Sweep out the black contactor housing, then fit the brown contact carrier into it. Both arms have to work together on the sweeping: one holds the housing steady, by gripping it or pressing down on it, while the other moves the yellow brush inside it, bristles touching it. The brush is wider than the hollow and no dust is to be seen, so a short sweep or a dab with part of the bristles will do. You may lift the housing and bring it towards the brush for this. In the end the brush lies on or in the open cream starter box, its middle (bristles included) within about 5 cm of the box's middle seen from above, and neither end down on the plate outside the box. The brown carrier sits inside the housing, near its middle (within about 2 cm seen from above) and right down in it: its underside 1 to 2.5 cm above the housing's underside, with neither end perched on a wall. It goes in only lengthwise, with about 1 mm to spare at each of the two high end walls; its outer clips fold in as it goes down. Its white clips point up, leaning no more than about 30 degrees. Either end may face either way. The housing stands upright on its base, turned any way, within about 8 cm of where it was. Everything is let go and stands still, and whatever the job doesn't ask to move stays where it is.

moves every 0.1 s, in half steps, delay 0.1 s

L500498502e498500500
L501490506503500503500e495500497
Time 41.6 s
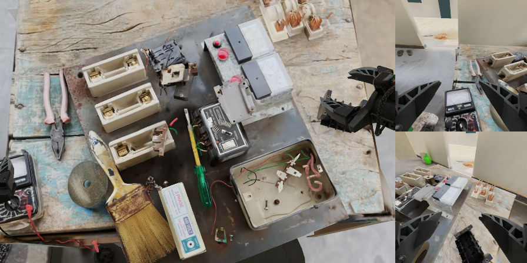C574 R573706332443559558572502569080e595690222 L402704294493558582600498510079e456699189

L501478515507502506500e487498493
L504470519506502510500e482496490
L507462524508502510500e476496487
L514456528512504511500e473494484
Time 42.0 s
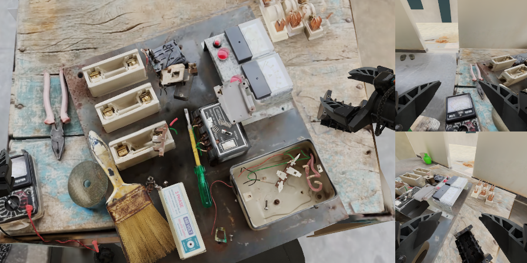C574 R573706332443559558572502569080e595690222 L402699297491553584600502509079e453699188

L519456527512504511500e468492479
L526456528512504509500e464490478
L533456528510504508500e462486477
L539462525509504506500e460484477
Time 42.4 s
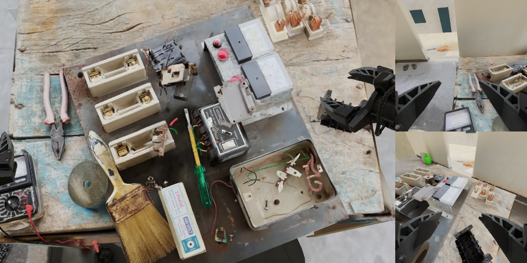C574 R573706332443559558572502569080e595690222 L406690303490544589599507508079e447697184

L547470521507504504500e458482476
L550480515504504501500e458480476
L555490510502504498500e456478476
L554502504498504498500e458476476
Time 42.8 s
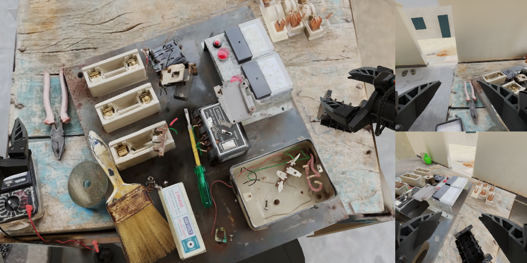C574 R573706332443559558572502569080e595690222 L414683307491540591599507507079e438693179

L556514498493504496500e460474479
L553522491491502494500e459474481
L553532485487502495500e464472480
L548542478485502495500e465472482
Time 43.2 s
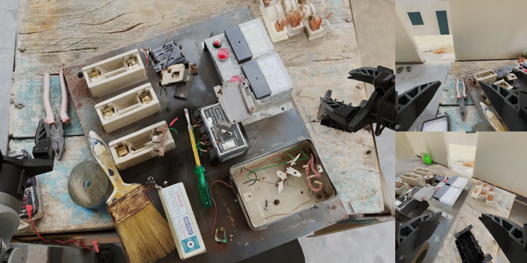C574 R573706332443559558572502569080e595690222 L425686307493544590600503506079e430688175

L543544473483500494500e469474483
L538546469482500496500e472474486
L534542469482500498500e476476488
L527540469484500498500e480480489
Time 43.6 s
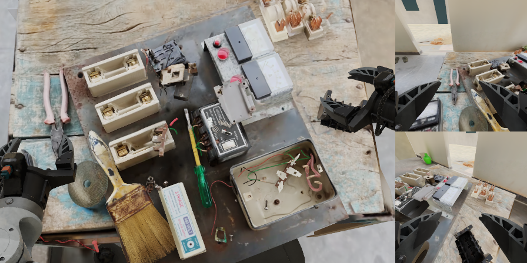C574 R573706332443559558572502569080e595690222 L432695301495555584600500506079e424683172

L523532472488502499500e484484490
L515526477490500500500e487488493
L509516486494500499500e492492498
L505506495e496498499
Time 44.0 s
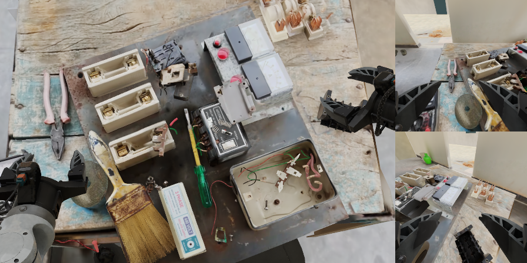C574 R573706332443559558572502569080e595690222 L436701296495561579600500507079e421680170

hold
hold
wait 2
R509506498497494495500 L511506496490494498500
R517510496494488489500 L520512492482488496500
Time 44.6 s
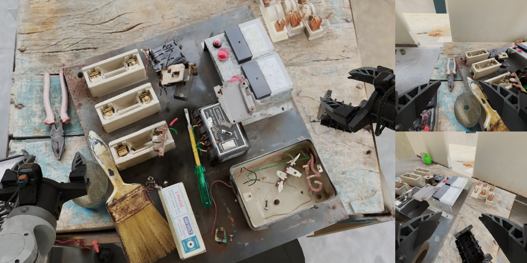C574 R573706332443559557572501570080e596689222 L436702295494564577600500507079e421681171

R522514495492488488500 L529502498487490493500e523532542
R522514493492486488500e554462508 L527504500487490493500e497510542
R524516493493486486500e557454509 L523506497484488497500
R524518493491488486500 L523506497486488497500
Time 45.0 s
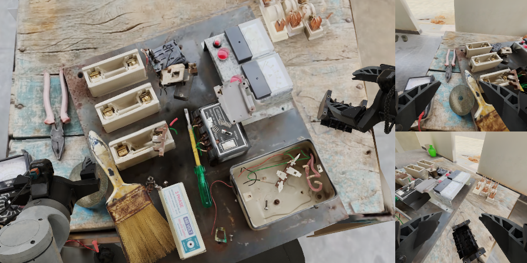C574 R577707331443566549565499576080e603684225 L441705293491573568599497516079e425686179

R522518493490486488500 L525508497487488495500e502508548
R522516493493484486500 L526510495483488494500e486498552
R522514493493488486500e543456512 L521508497484490497500
R520514492492488488500e544450512 L523506499487490495500
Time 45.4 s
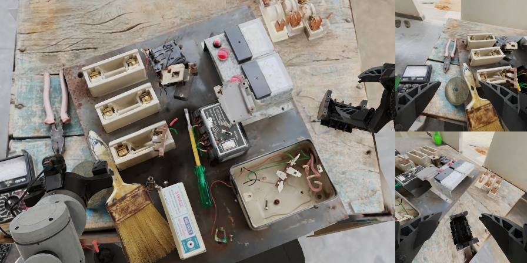C574 R581710330445573541557497582080e611677228 L446708291489581557596495526079e424686189

R526520492491486486500 L517510496484488498500e375374585
R524518493490488488500 L511506498483490502500e408382584
R520514492492488488500 L508504500485492503500
R518512494494488489500e529456515 L511506498488492499500
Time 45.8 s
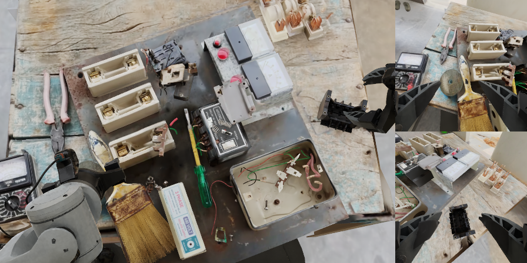C574 R585713329448579532549497587080e618669231 L451710290488588546594494535079e406668203

R518512494494488490500e529452515 L511506498488492499500
R520514492492490490500 L509506498490492500500e485446548
R516512493494492490500 L508502500492492500500
R511510494495492493500 L508504500492494500500
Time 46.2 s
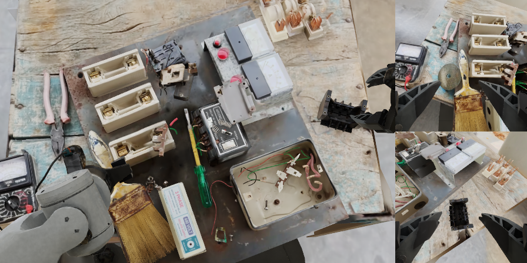C574 R589714328451584525543497590080e622662234 L454712288487592537591496541079e403658213

R511510494495494493500e516466512 L510504500492494498500
R511508494495494493500e516462512 L508504500492494498500e499470531
R514510493495494493500 L506502499492496500500e500470529
R511508496497494495500 L506500501494496501500
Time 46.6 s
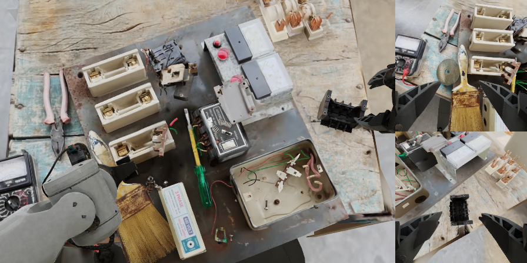C574 R591716328454586521538498592080e624657236 L456713287488594531589497546079e403653219

R507506495497496497500 L506502501
R507506497497496495500 L506502499496496499500e500474518
R507506495497496495500e510472510 L507504497494496499500e499464522
R507506495497494495500e510468510 L502500502496496501500
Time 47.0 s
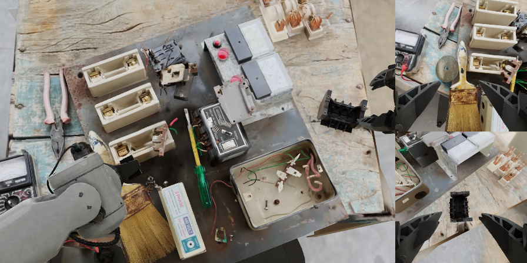C574 R592717327456588518536498593080e625655238 L458714287488596526587498548079e403650222

R513508495495494493500 L504502501494496499500
R511506498497496495500 L506502499494496499500
R509506496497496495500 L506502501496496499500e503466523
R507506495497496495500 L508502500494496499500e503456525
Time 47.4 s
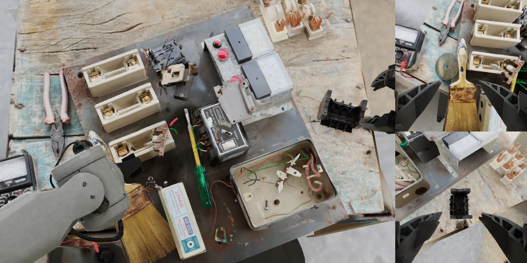C574 R594717327458589516532499595080e626650240 L460715286489597522586498551079e404647225

R507506495497494495500 L502500502495496503500
R507506495497494497500e506476511 L503502503496496501500
R505504497e504480509
R507504497 Le499480506
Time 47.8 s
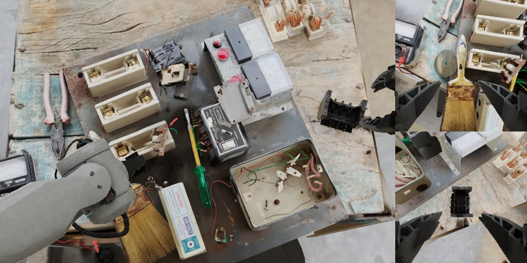C574 R595718326459590513529500596080e627648241 L461716286489598518585500553079e405643229

Le499480504
L497496503
hold
hold
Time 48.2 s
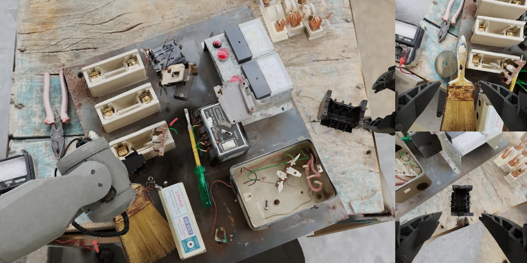C574 R595718326460591512529500596080e627647241 L461715286488598518585500553079e405641230

hold
hold
hold
hold
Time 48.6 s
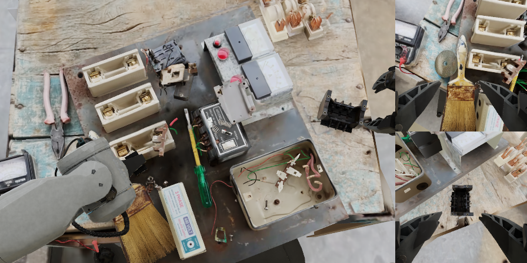C574 R595719326460591512529500596080e627647241 L461715286488598518585500553079e405641230

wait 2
R502512500502500502500 L500508500500502500489
R504522501503500507500 L500516500500502500489
R503530497500502510500 L500522500500502500482
R502528498502502511500 L502522500500502500487e502476511
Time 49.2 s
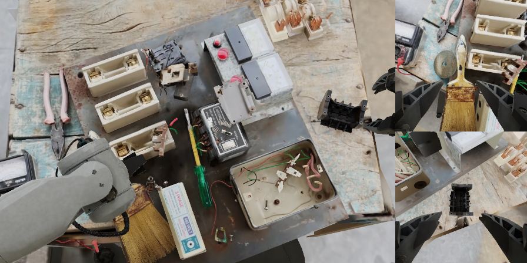C574 R596721326457589513528500596080e627648241 L461717287488598519585500553067e405640230

R502528498502500509500 L502522500500502500482e503468515
R500528498502500509500 L495520503502502502488
R498522500501502506500 L495526503500502502488
R496516501 L497528503500502500493
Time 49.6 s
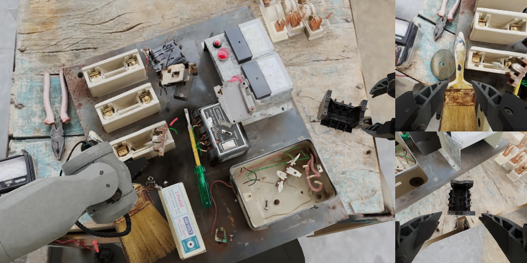C574 R597727326452587515529500596080e626650241 L461721287489598519586500552046e405637232

R493512503 L498528502e506492510
R494510501502500502500 L498524500e506486511
R496506501 L493518503
R496506501 L495518503
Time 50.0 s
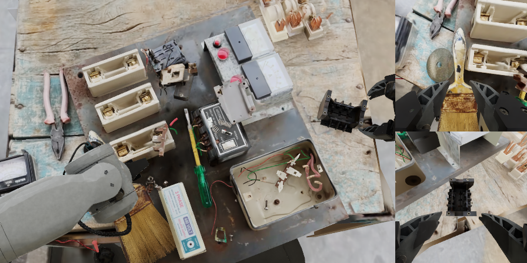C574 R596729326452586515529499596080e626650242 L461726288490598519586499551041e406637233

R496506501 L497518503
R494506501 L498518500
R496504501 L498516500
R496502501 L498516500e506494510
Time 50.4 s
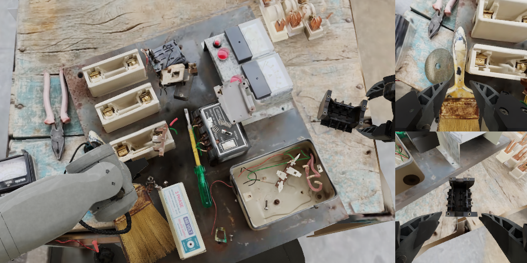C574 R596730327451586515529500596080e626651242 L460729289489597519586499551041e407637234

R496502501 L500516500e506492511
R496502501 L495510503
R496502501 L498510502
R496502501 L498510502
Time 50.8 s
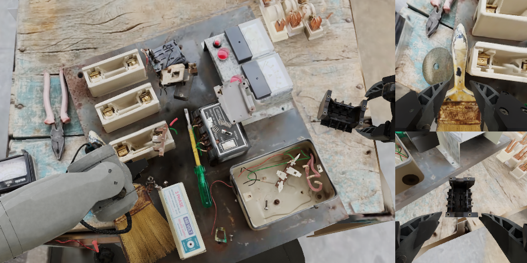C574 R595731327451586515529500596080e626651242 L460732289489598519586499551041e408637235

R496502501 L500510500
R495504503 L500512500
R493506503 L500512500
R493506503 L498512500
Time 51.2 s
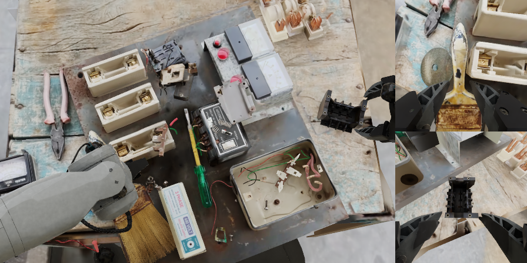C574 R595732327451586515529500596080e625651242 L460733289489598519586499551041e408637235

R493506503 L498512500
R493504503 L500512500
R494504501 L500512498
R494504501 L500510498
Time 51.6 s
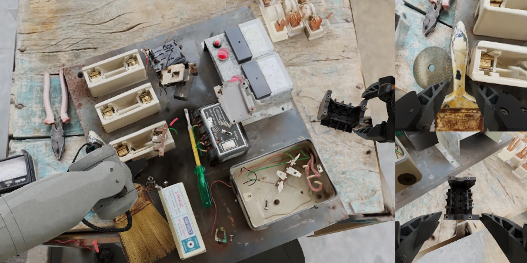C574 R594733327451586515529500596080e625651243 L460735290489598519586499551041e408638236

R496502501 L498506498
L498504498
L498504498
L498504498
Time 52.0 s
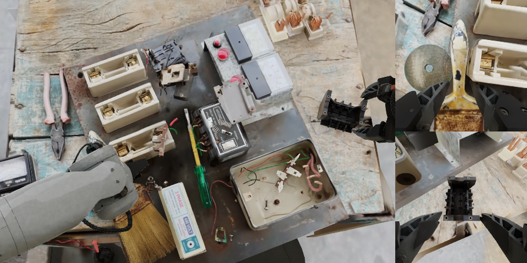C574 R594733327451586515529499596080e625652243 L460736290489598519586499551041e408639236

L498504498
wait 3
R498500500500500502460 L498502498498500502460
R500500500500500502460 L498502498498500502460
R500500498500500500460 L502500498500500500472
R500500498500500500460 L502500498500500500472
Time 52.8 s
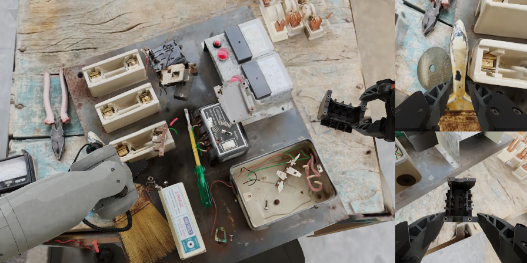C574 R594733327451586516529500596064e625652243 L459736290489598519586500551029e409639236

R500502500500500500460 L502500498500500500472
R500502500500500500460
R500488500 L500488500
R500476498 L500476500
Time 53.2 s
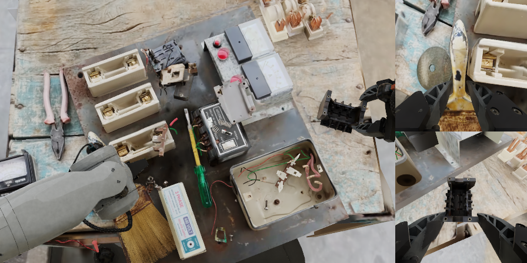C574 R594733327451586515529500596064e625652243 L460736289489598519586500551028e409639236

R500472500 L499470504
R500474498 L498466508
R499472494 L499466506
R499470494 L498464508
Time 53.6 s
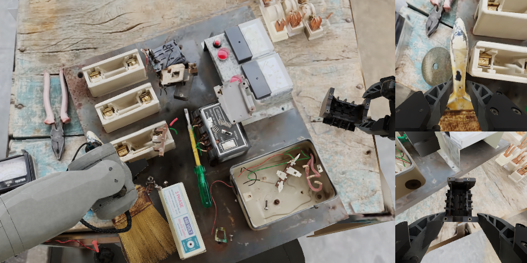C574 R594728327451586515529500596064e626651241 L460732289489598518586500551028e408637235

R500470492 L499464506
R499472494 L499464506
R497472493 L499464506
R497472493 L498464508
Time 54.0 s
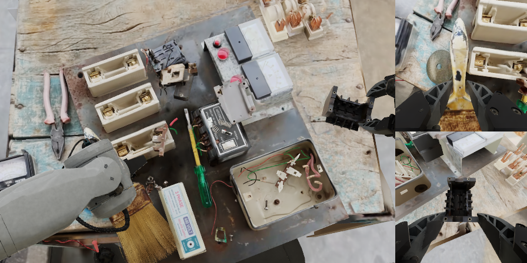C574 R593722325451586515529500596064e626650239 L460726289489598518586500551028e407634235

R497470493500498502490 L498464508
R497470493 L499464506
R499474496 L499470506
R493476494502496500490e505484497 L498470508
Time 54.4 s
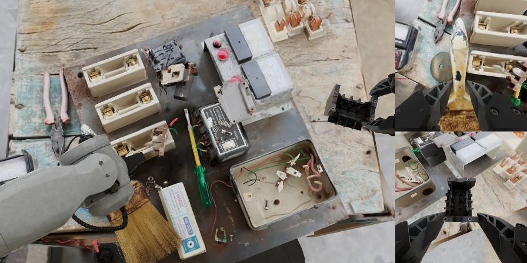C574 R593716324450585515529500596064e627650237 L460720289489598518586500551028e406631234

R485476495502494502490e506480499 L499468506e497474497
R483476494500492502490 L500464508502500498490e497472495
R486480497500494502490 L500468508
R482484500502492502490 L502470509505502497490
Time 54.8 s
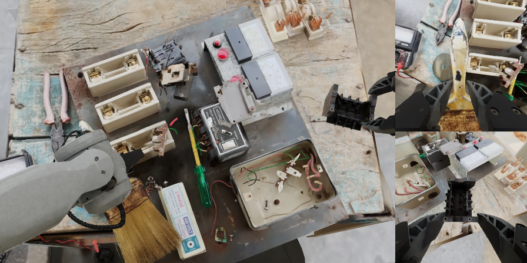C574 R590712323448584513525501597064e627647237 L460715289489598518586500551028e406628233

R474488498502488502490 L502468509505504497490
R469488499501486504490e504478517 L504464511507502497490
R469488499501488504490e504474519 L503464513507502497490
R475496501500488502490 L507468514507504495490
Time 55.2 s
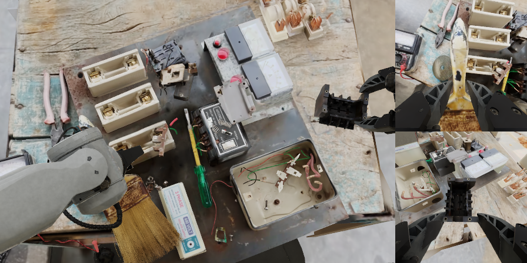C574 R585710323445583510518500598064e628645239 L461710290492597521587497549028e405626232

R471498500499486504490 L511470517510506494490
R471500502499486504490 L515470518510506492490
R470498504501488504490 L512468519510506492490
R472496504502488502490 L510470519510506492490
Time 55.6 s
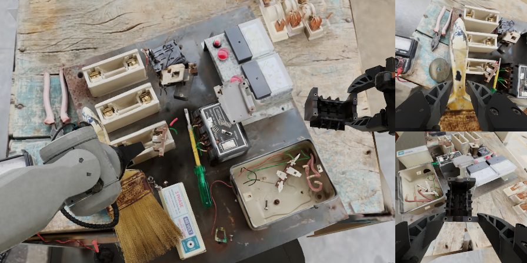C574 R579709322442581504509501600064e628641244 L463705292497597526589490545028e404624230

R472496504502488502490 L512474519510506492490
R470496504501488504490 L516476522512508490490
R470498504501488504490 L516476522512508490490
R470498504501486504490 L514476521512508490490
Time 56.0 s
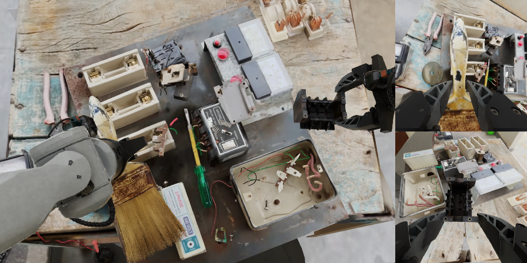C574 R574709322439579499500501600064e627638248 L467701296505595532590482540028e402624227

R472498504501486504490 L514478521512508490490e491516486
R472498504502488502490 L514478520512506490490e491520486
R473498502502488502490 L518480518510508490490
R471498502501488504490 L516478518510508490490
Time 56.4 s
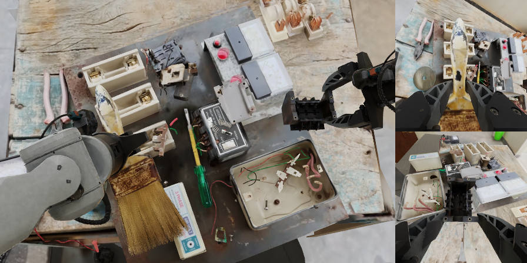C574 R568709323437577494491500600064e626633254 L470697299513591538591473533028e401626224

R475500503499488504490 L512480519510506492490
R480502500500490502490 L511482517510506492490
R486504499500492500490 L510486512508504493490
R492502498 L508486512508504493490
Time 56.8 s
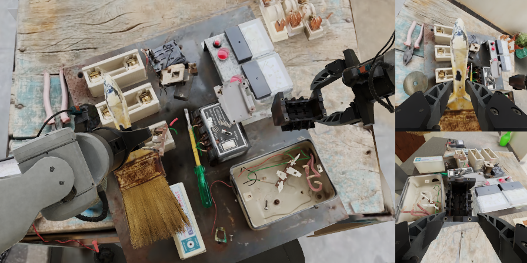C574 R563708323435576490483499599064e624628260 L473694302521588543590466526028e400627223

L510484512508506493490
L508486512507504495490
L507486514507502495490
L506488511507502495490
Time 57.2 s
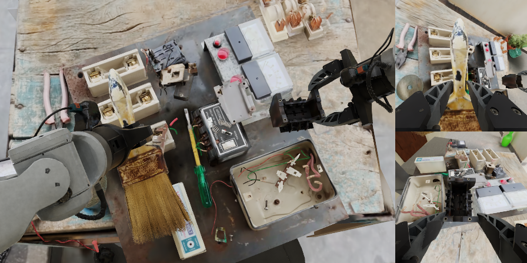C574 R562708323435576489482499598064e623627261 L475692304526585546590461522028e399627222

L504488511507504495490
L504490509505504497490
L504490509505502497490
L504488511505502497490
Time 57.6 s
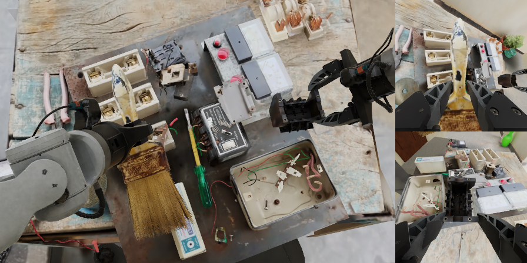C574 R562708323436576489482500598064e623627261 L476691305529583548589458518028e399628221

L504488509505502497490
L504488511505502497490e499510496
L502492509e499512496
L502492509505500497490
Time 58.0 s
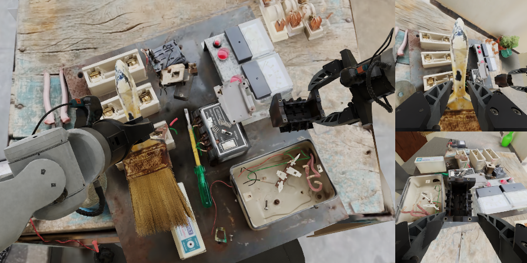C574 R562708323436576489482500598064e623627261 L477689306532581549588456515028e399629221

L502490509505502497490
L504488509505502495490
L504488511505502495490
L502490509505502497490
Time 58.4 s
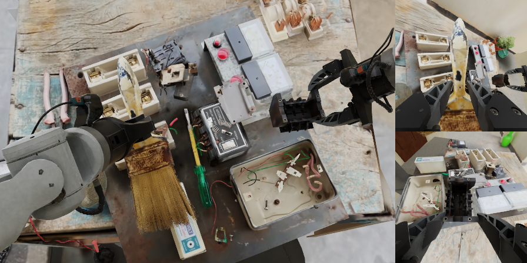C574 R562708323436576489482500598064e623627261 L479688307535579550587453513028e399630220

L499492506
L499494506
L499494504
L499494504
L499494504
L499496504
L499496504
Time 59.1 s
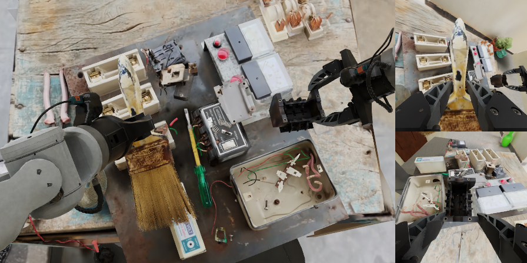C574 R562708323436576489482500598064e623627261 L479688308536578551587452512028e399630220

hold
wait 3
L526486512508506492490
L552474522518514484490
L548480517513512487490
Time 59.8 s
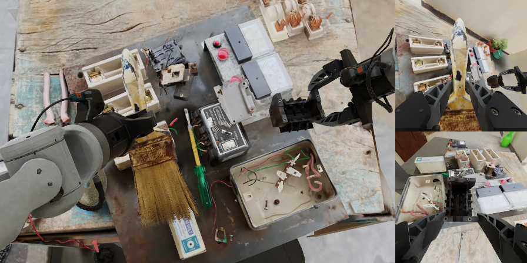C574 R562708323436576489482500598064e623627261 L482685310541574554585448506028e399631220

L546482516513512487490
L556474523518514484490
L548482517513512487490
L547480519513512487490
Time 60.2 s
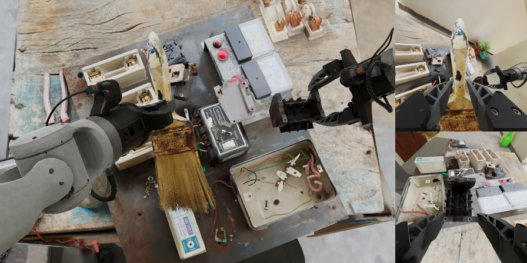C574 R562708323436576489482500598064e623627261 L492680314553562557579440492028e400633223

L554476522516514483490e514532520
L547480519514512485490e513532517
L549482519512512484490
L556476523516514483490
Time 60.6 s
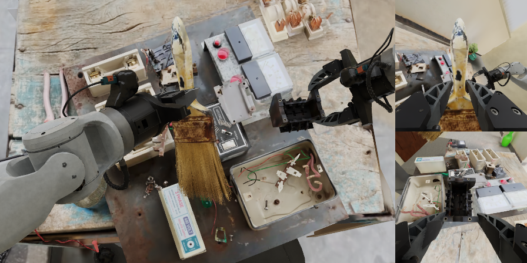C574 R562708323436576489482500598064e623627261 L502675319565550558571433478028e402638226

L547480519513510487490
L545482518513510487490
L556474523518514482490
L547482519514512485490
